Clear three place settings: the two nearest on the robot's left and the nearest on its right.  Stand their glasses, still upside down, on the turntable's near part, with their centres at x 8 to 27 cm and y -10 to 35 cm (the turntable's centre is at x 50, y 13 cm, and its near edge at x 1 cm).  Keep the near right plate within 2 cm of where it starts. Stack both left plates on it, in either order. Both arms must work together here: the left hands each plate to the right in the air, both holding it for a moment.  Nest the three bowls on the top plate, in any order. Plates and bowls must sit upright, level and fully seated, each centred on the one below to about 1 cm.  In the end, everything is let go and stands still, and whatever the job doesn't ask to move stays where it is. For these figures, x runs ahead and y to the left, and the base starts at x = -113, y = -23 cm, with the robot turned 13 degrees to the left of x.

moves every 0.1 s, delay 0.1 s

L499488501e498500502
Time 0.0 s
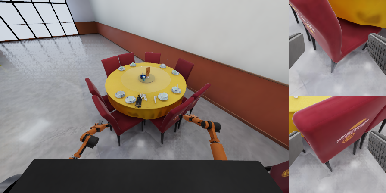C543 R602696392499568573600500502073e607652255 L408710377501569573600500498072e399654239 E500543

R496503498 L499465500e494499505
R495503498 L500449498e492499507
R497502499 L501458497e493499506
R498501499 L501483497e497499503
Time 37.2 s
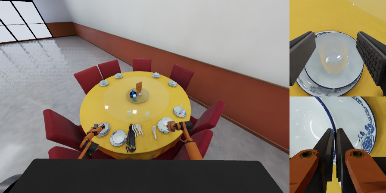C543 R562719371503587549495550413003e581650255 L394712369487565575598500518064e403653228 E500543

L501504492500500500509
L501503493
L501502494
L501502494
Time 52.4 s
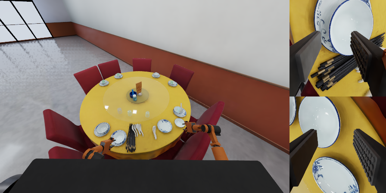C543 R602716368499586551503551414044e609651248 L435716329512586549521449584037e410651212 E500543

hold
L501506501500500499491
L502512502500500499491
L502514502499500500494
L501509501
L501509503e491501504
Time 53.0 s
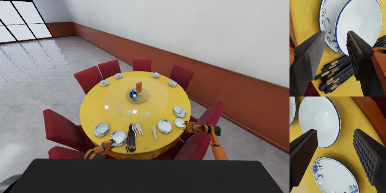C543 R602716368499586551503551414044e609651248 L436722328512587548521451584027e410651213 E500543

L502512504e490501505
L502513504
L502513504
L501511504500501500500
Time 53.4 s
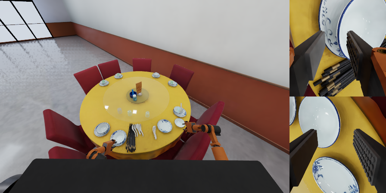C543 R602716368499586551503551414044e609651248 L437727330512587548521451584027e408652215 E500543

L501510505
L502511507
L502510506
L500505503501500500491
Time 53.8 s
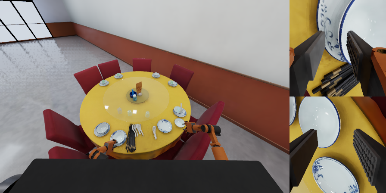C543 R602716368499586551503551414044e609651248 L437731332513587548522451584027e408652217 E500543

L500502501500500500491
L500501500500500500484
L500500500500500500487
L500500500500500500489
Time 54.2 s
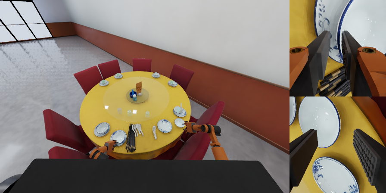C543 R602716368499586551503551414044e609651248 L438731333513586549521450584004e408652217 E500543

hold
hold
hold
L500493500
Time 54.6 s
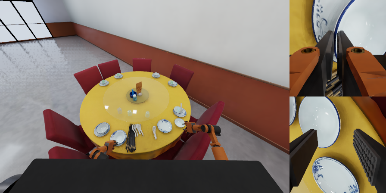C543 R602716368499586551503551414044e609651248 L438731333513586549521450584004e408652217 E500543

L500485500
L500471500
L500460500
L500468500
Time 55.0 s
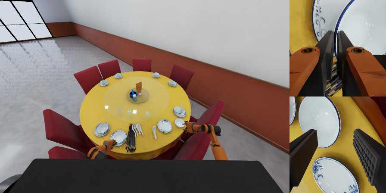C543 R602716368499586551503551414044e609651248 L437720332513587547521451585004e408652217 E500543

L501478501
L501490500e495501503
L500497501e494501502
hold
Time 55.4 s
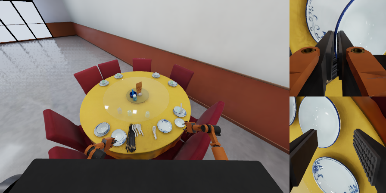C543 R602716368499586551503551414044e609651248 L437715332513587548521451584004e408653218 E500543

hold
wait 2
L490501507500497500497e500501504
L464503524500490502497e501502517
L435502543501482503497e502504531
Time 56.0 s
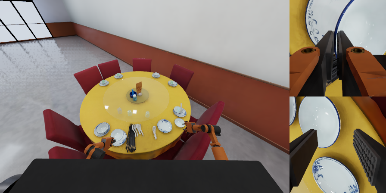C543 R602716368499586551503551414044e609651248 L431716336509587548516451586004e408653222 E500543

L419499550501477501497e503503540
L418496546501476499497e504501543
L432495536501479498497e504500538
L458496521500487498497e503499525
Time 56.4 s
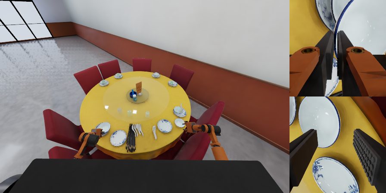C543 R602716368499586551503551414044e609651248 L396715355491587549486450586004e409654236 E500543

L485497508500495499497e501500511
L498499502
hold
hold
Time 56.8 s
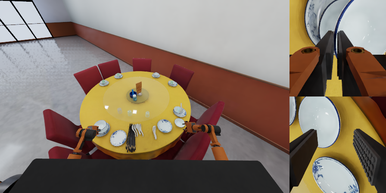C543 R602716368499586551503551414044e609651248 L394714356491587549483451585004e409653240 E500543

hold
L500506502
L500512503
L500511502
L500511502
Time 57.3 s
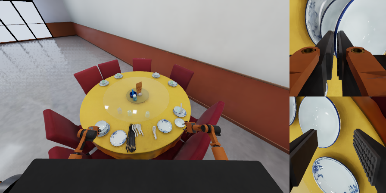C543 R602716368499586551503551414044e609651248 L395718357491587548483451585004e409653240 E500543

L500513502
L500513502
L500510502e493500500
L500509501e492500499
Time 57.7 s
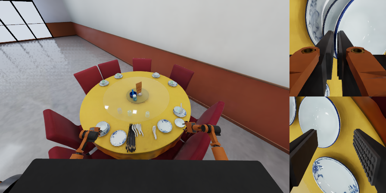C543 R602716368499586551503551414044e609651248 L395723358491587548482451585004e409653240 E500543

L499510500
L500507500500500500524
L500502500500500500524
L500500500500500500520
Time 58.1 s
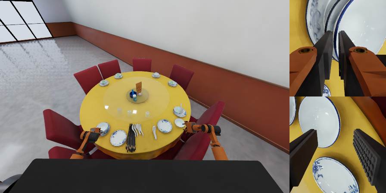C543 R602716368499586551503551414044e609651248 L395725358491587549483450585022e407653240 E500543

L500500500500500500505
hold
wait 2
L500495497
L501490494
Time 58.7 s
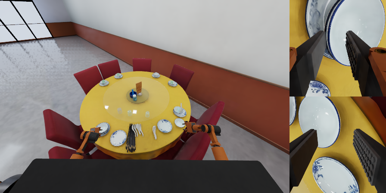C543 R602716368499586551503551414044e609651248 L394724359491587549483450585025e408653239 E500543

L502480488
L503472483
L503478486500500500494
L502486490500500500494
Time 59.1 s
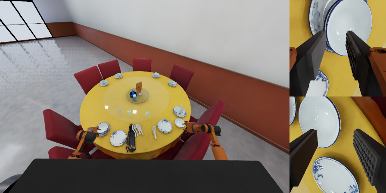C543 R602716368499586551503551414044e609651248 L395713354491586550482449584025e408654236 E500543

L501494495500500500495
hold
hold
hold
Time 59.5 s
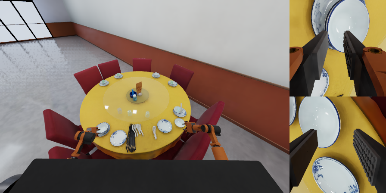C543 R602716368499586551503551414044e609651248 L395712353491586550482449584019e409654234 E500543

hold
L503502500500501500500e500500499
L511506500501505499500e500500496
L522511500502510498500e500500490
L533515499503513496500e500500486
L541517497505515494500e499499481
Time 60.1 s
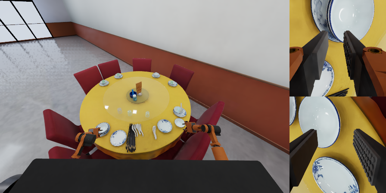C543 R602716368499586551503551414044e609651248 L404716353500585553493447585019e409653231 E500543

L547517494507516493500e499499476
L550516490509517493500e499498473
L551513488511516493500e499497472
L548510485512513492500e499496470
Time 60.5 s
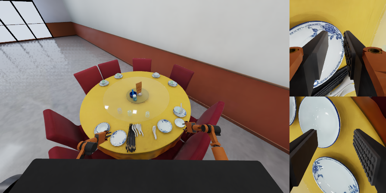C543 R602716368499586551503551414044e609651248 L428722349525574563509434574019e408652219 E500543

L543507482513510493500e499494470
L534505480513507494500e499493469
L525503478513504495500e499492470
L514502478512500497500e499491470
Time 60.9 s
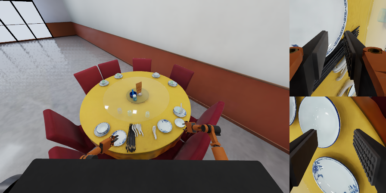C543 R602716368499586551503551414044e609651248 L440723342536560572511421560019e408650208 E500543

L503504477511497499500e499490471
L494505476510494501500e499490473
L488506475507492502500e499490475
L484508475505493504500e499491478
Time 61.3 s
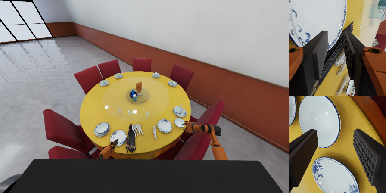C543 R602716368499586551503551414044e609651248 L439725333529549582508413549019e408646197 E500543

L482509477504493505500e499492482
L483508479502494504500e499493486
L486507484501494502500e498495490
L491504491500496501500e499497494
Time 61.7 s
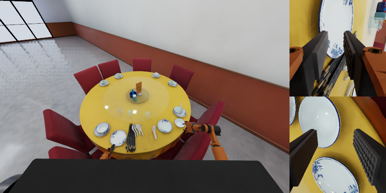C543 R602716368499586551503551414044e609651248 L431728324519546587510411545019e407643191 E500543

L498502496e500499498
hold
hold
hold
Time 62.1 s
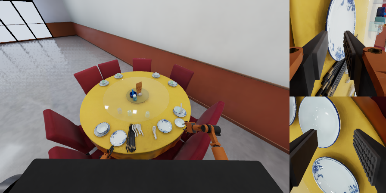C543 R602716368499586551503551414044e609651248 L431728323518547586509412546019e407642190 E500543

hold
L500502501
L501503502
L501504502501501500500
L501504502e492503505
L501504502e499502504
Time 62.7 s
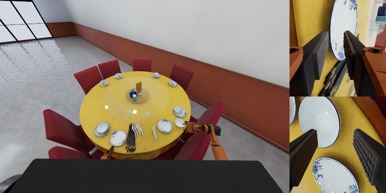C543 R602716368499586551503551414044e609651248 L431730323519547586509412546019e405643191 E500543

L501503502
L501504502
L501504502
L501504502
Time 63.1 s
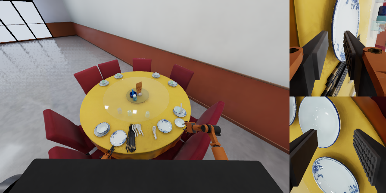C543 R602716368499586551503551414044e609651248 L432732324518547586510412546019e404643193 E500543

L501502502
L501502502
L501503502500501501500
L501504502
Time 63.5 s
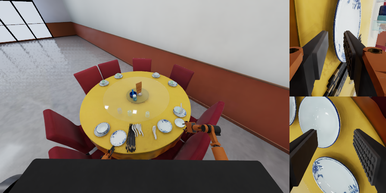C543 R602716368499586551503551414044e609651248 L432733324519547586510412546019e404644194 E500543

L501504502
L502504502
L502503502e492502506
L501503502e491502506
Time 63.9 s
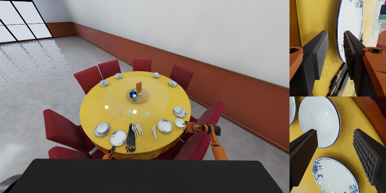C543 R602716368499586551503551414044e609651248 L433735325519547586511412546019e403645196 E500543

L500504502
L501504503
L501502502
L500502501
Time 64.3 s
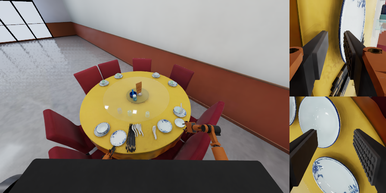C543 R602716368499586551503551414044e609651248 L433736326519547586511412546019e401646198 E500543

L500503500
L500503500
L501503500
L500500500
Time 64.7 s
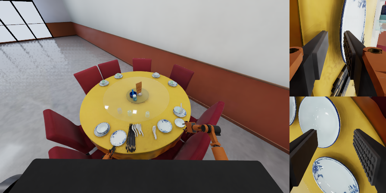C543 R602716368499586551503551414044e609651248 L433736326518546587510411545019e400646198 E500543

L500500500
hold
hold
L501499504
L502497508
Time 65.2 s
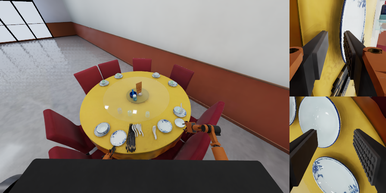C543 R602716368499586551503551414044e609651248 L433736326519547586511412545019e401646199 E500543

L502498510
L502500510
L502500511
L503500511
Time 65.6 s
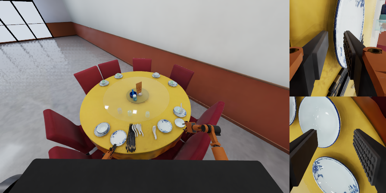C543 R602716368499586551503551414044e609651248 L434736330519547586511412545019e403647201 E500543

L502500507500500500491
L501500502500500500491
L500500500500500500488
L500500500500500500491
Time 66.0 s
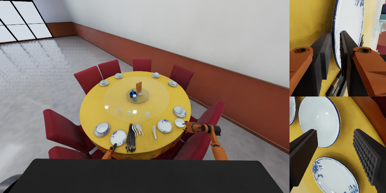C543 R602716368499586551503551414044e609651248 L435736332519547586511412546006e405648202 E500543

L500500500500500500495
hold
hold
hold
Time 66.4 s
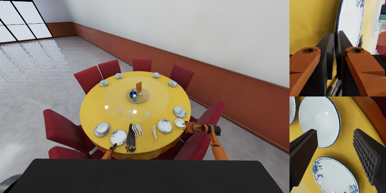C543 R602716368499586551503551414044e609651248 L435736332519547586510412545003e405647201 E500543

L500493501
L500485501
L500471501504499499498
L500460499507500498499e494492481
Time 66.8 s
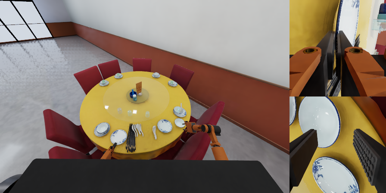C543 R602716368499586551503551414044e609651248 L435729333519545587510411544002e407646198 E500543

L500455499508500498499
L500455500509500499499
L500468500507500498499e478495492
L500479500505500499499e480497497
